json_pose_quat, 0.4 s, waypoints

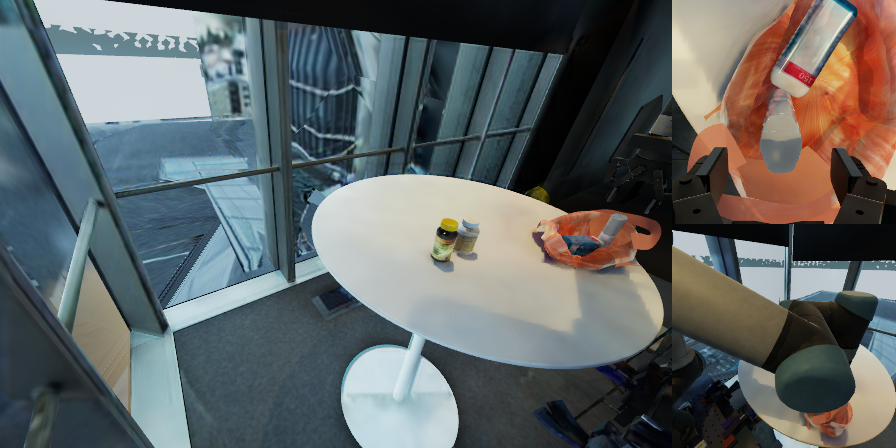R 415 -343 166, 0 0 -100, 100 0 0, 60. Camera 295 580 430, 72 -47 -51, -53 -85 4
{"arm": {"position": [0.415, -0.343, 0.166], "rotation": [0.001, -0.709, -0.706, 0.000], "gripper": 0.060}}

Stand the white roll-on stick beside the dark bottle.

{"arm": {"position": [0.415, -0.343, 0.112], "rotation": [0.001, -0.709, -0.705, 0.000]}}
